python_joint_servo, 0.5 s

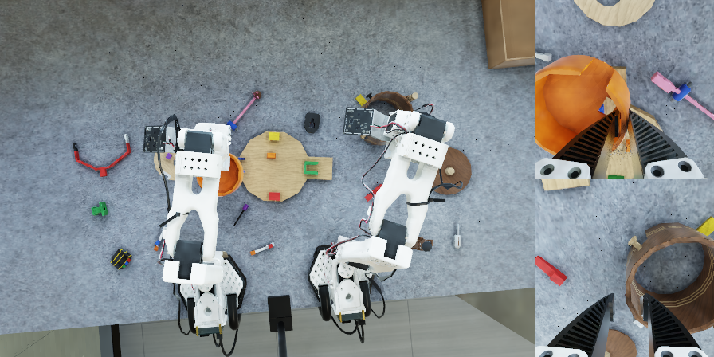R joints 24 16 -19 92 15, 211 -207 78, 0 -1 -100, 98 -20 0, 18. L joints 10 13 -11 87 5, 225 68 69, 2 -2 -100, 99 -16 2, 4. Camera 156 -9 696, 1 1 -100, -10 -100 -1
right.servo_j([0.425, 0.279, -0.325, 1.612, 0.260])
right.gripper.move(0.018)
left.servo_j([0.182, 0.229, -0.190, 1.510, 0.083])
left.gripper.move(0.004)

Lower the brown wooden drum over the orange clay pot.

right.gripper.move(0.017)
left.servo_j([0.458, 0.543, -0.534, 1.558, 0.897])
left.gripper.move(0.000)
